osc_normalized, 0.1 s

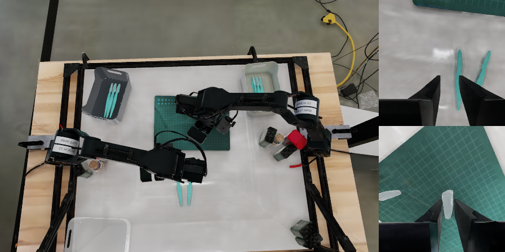R 96 -65 48, -1 -1 -100, -80 60 0, 12. L -78 73 79, 0 2 -100, 6 -100 -2, 21. Camera -168 15 1017, 26 -2 -97, -4 -100 1

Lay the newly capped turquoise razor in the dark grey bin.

[0.000, 0.000, 0.000, 0.000, 0.000, 0.000, 1.00, -0.060, -0.040, -0.063, -0.001, 0.001, 0.017, 0.47]
